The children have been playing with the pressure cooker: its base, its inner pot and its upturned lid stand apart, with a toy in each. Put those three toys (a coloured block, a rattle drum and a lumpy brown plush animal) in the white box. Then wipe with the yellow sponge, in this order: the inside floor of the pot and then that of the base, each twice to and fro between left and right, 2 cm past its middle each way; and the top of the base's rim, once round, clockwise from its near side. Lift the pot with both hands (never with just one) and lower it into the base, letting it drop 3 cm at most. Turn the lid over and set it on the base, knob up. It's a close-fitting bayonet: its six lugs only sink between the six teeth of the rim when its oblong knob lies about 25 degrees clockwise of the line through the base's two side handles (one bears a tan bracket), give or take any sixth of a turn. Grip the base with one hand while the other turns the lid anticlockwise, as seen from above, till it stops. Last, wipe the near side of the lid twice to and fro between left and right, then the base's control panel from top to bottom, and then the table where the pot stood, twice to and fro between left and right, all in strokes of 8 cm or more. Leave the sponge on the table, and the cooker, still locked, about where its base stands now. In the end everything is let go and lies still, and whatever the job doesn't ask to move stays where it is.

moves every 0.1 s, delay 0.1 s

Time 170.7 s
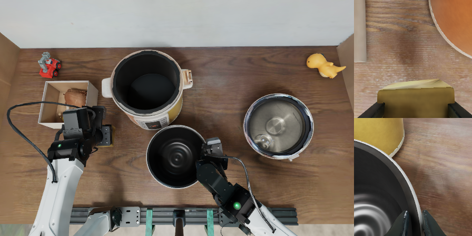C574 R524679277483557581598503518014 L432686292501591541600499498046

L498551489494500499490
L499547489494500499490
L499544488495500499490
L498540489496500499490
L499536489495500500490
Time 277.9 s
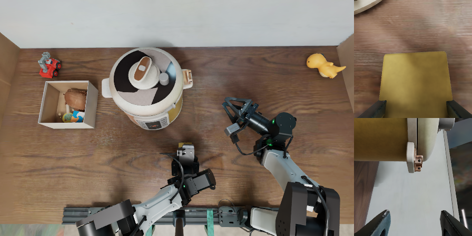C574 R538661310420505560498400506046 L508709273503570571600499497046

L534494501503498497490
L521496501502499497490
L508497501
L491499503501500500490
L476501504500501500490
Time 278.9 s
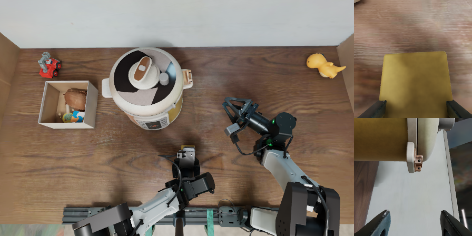C574 R538661310420505560498400506046 L509709270511570571599492493046

L444505511501498508490
L447505510501497509490
L445505511502496509490
L442504512503495507490
L448504511502494508490
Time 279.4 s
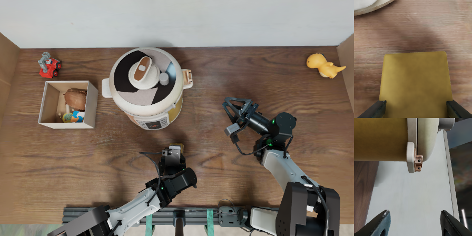C574 R538661310420505560498400506046 L496709272513570570599490491046

L457502508502494510490
L465500506502494510490
L470499504503494509490
L477498503505496508490
L480498504505496507532
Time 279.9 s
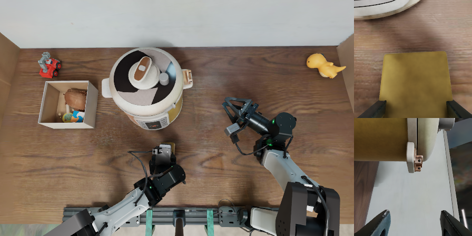C574 R538661310420505560498400506046 L489709273511571570599492492046

L480498505505495506532
L483495507505495505519
L491488512507495503500
L491487512508495503500
L492486513508495503500
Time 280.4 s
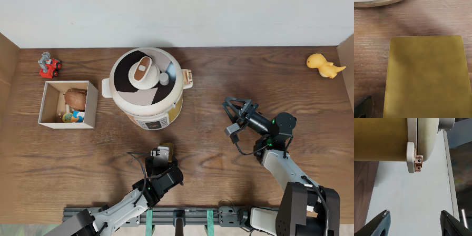C574 R538661310420505560498400506046 L485712270508573567600497491077

L497473516509494499500
L504460518510494496500
L505445516511494494500
L504437514510494494500
L495435509508496496500
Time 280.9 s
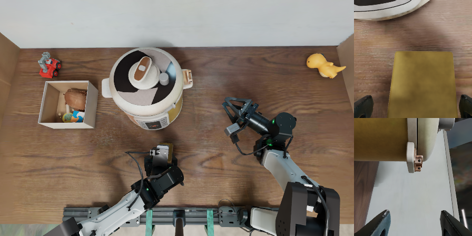C574 R538661310420505560498400506046 L485704271507573569600498492077

L491433508508497497500
L484433507507499497500
L478434508506499497500
L479448508506499497500
L484463508506499498500
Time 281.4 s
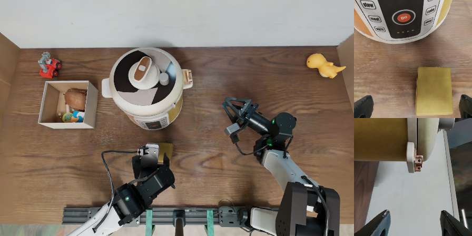C574 R538661310420505560498400506046 L478684270507572569600497493077

L486476507505498501500
L487479507504497502500
L489478508505497500500
L490477508506497499500
L490477507506497500500
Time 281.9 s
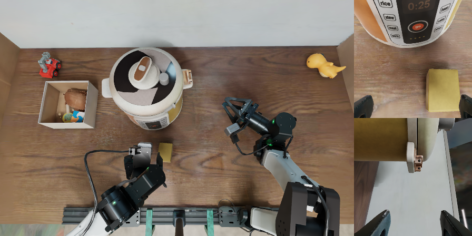C574 R538661310420505560498400506046 L473680269506572569600499492077

L490478507505497500500
L490478508506496500500
L492480508506496499500
L495481508506497499500
L495482509506497499500
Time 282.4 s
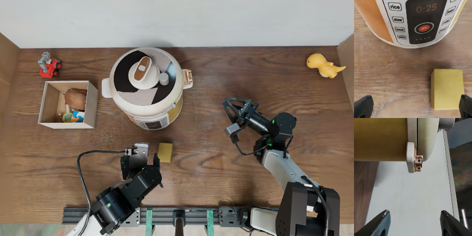C574 R538661310420505560498400506046 L471678269505572569600500493077

L495482508506497499500
L496483508505496499500
L496483508505496499500
L496486507505497499500
L495492505504497500500
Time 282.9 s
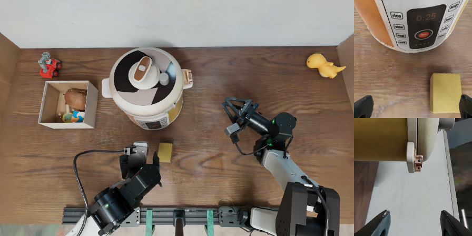C574 R538661310420505560498400506046 L471675270505571571600499494077

L497495503502498501500
L499497502
L500499502
L499502500
L500502500
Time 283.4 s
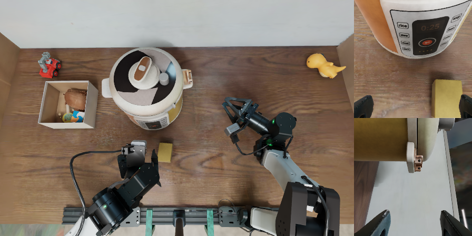C574 R538661310420505560498400506046 L470673271504569573600499496077

hold
hold
hold
hold
hold
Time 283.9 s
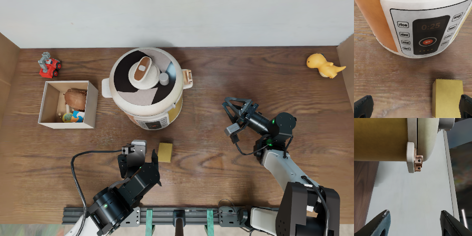C574 R538661310420505560498400506046 L470673271503569572600500496077

hold
hold
hold
hold
hold
